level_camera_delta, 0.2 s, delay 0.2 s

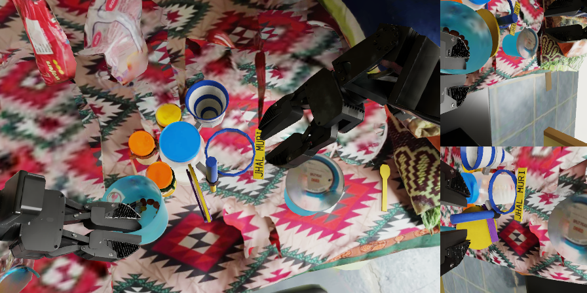R 81 612 232, -60 78 -20, 16 -13 -98, 31. L -133 606 87, 78 63 0, 8 -9 -99, 6. Camera 865, 0 94 35, 100 0 0

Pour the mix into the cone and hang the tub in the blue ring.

R512499500498508496501 L508474513498492498494
